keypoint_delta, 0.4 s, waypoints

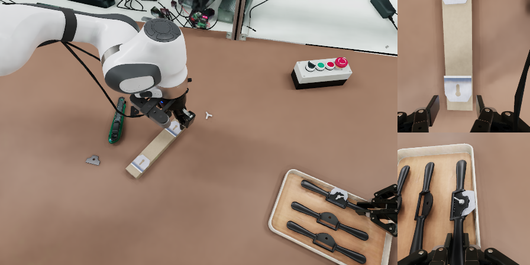R 441 742 149, -54 82 19, 44 8 89, 19. L -72 720 411, 0 100 -1, -77 0 64, 56. Camera 771, 0 89 46, 100 0 0

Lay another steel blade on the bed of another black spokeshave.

R491507483513503527496497494 L500500500496500503503499497
